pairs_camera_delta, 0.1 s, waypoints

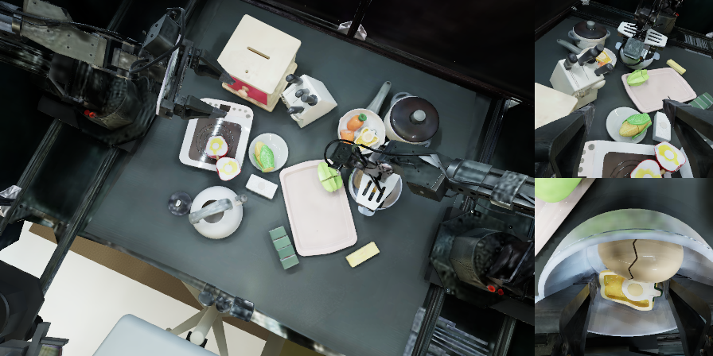R 267 27 705, 20 27 94, 50 -85 14, 59. L -79 -153 546, 93 25 27, -15 92 -37, 66. Camera 721, 0 -16 -99

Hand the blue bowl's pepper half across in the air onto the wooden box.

R: position x=+0 y=+0 z=+1 rotation rx=-0.6 ry=+0.6 rz=+0.2 grip=-7 | L: position x=+0 y=+0 z=+0 rotation rx=+0.0 ry=+0.1 rz=+0.1
